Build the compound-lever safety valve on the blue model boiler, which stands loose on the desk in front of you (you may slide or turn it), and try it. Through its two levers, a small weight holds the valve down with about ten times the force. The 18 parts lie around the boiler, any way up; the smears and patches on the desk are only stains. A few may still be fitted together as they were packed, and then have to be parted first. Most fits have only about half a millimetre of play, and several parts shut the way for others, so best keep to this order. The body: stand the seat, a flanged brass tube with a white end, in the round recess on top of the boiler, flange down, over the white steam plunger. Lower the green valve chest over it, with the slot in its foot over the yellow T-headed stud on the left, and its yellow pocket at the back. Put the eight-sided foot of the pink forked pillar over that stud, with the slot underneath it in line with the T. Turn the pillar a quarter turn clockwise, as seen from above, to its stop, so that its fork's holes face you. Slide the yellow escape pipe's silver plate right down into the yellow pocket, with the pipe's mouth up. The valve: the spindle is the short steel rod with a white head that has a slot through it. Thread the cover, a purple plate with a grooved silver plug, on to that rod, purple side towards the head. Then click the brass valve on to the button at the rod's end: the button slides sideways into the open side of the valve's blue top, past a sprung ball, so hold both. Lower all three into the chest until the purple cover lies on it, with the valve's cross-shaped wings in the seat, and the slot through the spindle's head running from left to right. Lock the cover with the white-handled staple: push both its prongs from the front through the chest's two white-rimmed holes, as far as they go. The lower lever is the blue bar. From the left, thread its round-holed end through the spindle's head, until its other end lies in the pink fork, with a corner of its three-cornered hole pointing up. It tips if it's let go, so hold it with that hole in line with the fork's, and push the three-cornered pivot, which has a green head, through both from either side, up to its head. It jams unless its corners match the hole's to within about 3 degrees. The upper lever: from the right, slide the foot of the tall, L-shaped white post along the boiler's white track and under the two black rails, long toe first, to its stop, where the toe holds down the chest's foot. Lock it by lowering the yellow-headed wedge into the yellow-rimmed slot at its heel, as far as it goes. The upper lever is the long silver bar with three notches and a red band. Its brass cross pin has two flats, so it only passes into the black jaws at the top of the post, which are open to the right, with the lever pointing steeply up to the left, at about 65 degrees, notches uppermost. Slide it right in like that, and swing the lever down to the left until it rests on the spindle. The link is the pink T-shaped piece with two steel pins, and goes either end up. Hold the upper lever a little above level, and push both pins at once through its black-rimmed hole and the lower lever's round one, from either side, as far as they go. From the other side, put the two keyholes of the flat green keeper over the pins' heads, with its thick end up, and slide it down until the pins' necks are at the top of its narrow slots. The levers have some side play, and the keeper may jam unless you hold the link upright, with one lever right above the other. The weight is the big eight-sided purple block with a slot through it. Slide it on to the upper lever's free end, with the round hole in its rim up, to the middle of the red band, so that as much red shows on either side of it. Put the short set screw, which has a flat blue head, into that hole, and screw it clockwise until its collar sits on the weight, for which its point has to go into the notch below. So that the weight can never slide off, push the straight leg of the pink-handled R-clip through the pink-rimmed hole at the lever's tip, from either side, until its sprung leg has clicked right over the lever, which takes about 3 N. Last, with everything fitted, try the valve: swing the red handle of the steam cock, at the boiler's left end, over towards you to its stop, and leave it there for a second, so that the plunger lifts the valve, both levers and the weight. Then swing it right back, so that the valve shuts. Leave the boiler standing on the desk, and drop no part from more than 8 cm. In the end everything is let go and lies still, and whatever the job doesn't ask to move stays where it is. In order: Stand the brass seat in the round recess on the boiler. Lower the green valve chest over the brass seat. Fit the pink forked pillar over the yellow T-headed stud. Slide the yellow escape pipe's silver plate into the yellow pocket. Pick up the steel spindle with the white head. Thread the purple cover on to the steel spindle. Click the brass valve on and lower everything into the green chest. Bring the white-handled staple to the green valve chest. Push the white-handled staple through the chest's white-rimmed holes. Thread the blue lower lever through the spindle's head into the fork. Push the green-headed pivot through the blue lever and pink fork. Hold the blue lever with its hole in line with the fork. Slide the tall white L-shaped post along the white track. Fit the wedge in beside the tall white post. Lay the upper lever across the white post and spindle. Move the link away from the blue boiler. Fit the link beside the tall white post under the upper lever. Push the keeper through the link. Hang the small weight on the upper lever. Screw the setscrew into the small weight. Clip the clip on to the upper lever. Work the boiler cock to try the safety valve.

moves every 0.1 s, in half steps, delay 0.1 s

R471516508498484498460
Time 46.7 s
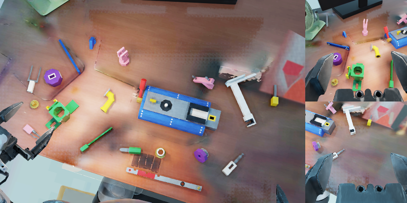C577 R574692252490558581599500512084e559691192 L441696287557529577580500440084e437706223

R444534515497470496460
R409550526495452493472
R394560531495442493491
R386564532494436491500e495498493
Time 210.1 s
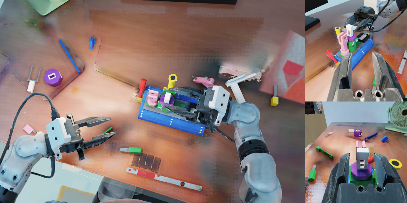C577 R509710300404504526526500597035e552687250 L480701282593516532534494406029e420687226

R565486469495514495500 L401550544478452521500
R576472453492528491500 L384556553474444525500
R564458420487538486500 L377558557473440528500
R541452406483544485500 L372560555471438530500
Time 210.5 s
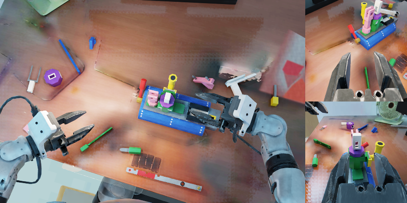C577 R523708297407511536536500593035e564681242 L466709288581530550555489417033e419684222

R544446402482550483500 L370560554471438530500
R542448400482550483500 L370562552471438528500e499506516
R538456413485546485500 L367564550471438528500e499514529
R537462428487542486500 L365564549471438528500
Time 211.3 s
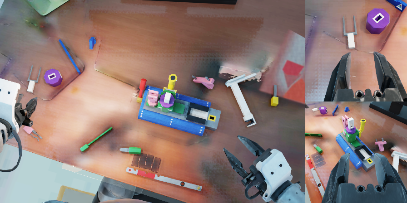C577 R541694272441535572577499564035e572647208 L424729305519569570597497476034e418684230

R499506496 L487508496496496503500
R499506496 L494500501
R499506496 L494496503
R499504496 L496496503
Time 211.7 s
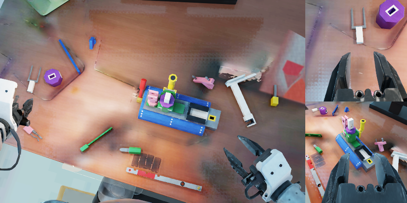C577 R541694272441535572577498564035e572647208 L421732305514572568598499482034e418684232

R499504496 L496496503
R499504496 L496496503
R500504498 L496496503
R500504498 L496496503
R502504498 L496496503
R500504498 L496496503
R500502498 L496498503
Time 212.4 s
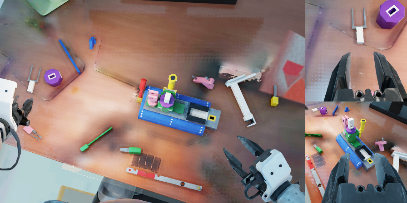C577 R541694272441535572577499564035e572647208 L420732305513572568598499482034e418684232

R502504498
R502504498
R502502498
R502504498
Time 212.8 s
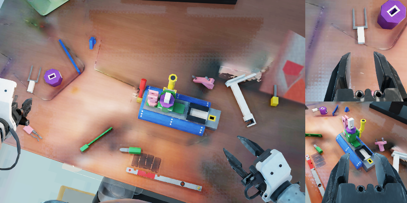C577 R541694272441535572577499564035e572647208 L420732305513572568598499482034e418684232

R502504498
hold
R502502498
R502502498
R502502498
hold
L503506506
L504512511500498500500
L503516514
L500518508
L501520506496496501500
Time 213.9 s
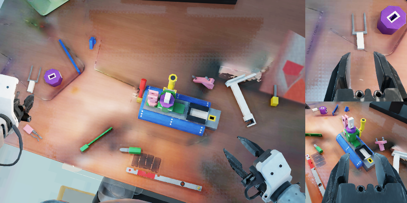C577 R541694272441535572577499564036e572647208 L421733308513572569598499482034e418685234

L501518506
L503516506
L500516502
L500514502
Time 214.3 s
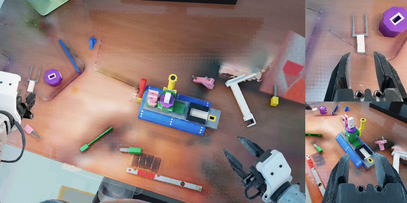C577 R541694272441536572577499563036e572647207 L421735310512572568599499483034e419687236

L501514504
L503514506
L503514506500498500500
L503512504
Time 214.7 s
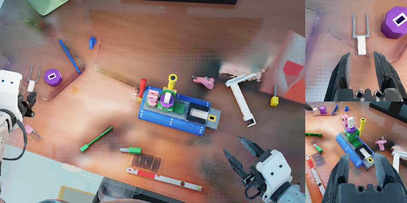C577 R541694272441536572577499563036e572647207 L421737311511573568599499484034e420688237

L503510504
L503510504
L503510506
L503512506
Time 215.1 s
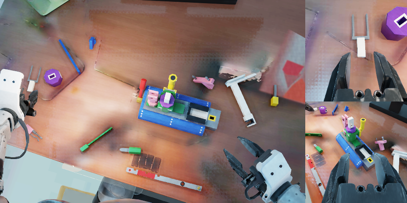C577 R541694272441536572577499563036e572647207 L422738312511572568599499484034e420689238

L503512506
L502510502498500498467
L502506500498500498467
L504504497500500500481
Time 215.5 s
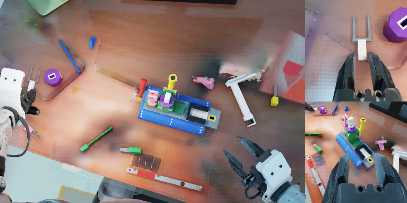C577 R541694272441536572577499563036e572647207 L422739313511572568599499485016e421690240

L504504497500500500490
L504504499500500500490
L504504497498500500490
L504504497
